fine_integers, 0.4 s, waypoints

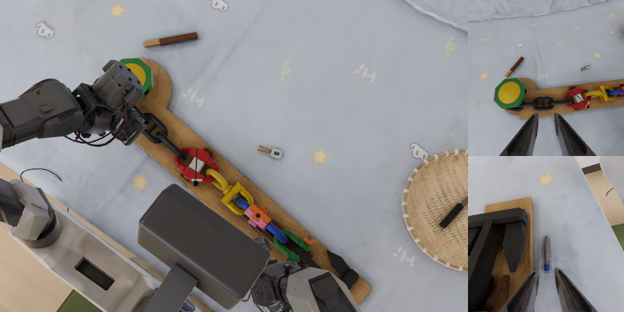R 161 -180 36, 9 -27 -96, -98 15 -13, 22. L 268 272 218, 34 -8 -94, -21 -98 0, 23. Camera 167 -38 1190, 15 11 -98, 58 -82 0
16098,-17971,3554,19314,-23018,4092,2225,26835,27214,21767,30354,-3203,5502,2282

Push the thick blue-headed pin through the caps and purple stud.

16214,-18672,1662,19351,-22904,4152,2176,26809,27216,21760,30357,-3191,5494,2239
